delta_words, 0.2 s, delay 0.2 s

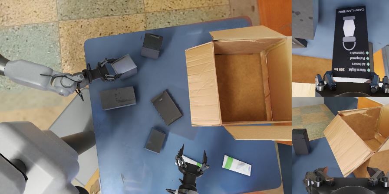R 207 1092 -135, 25 58 78, 96 -1 -29, 89. L -117 1269 241, 79 50 35, -41 1 91, 71. Camera 1438, 1 100 7, 100 -1 0

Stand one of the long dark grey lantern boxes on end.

L left 1 down 8 away 4 tipaway 1 close 34
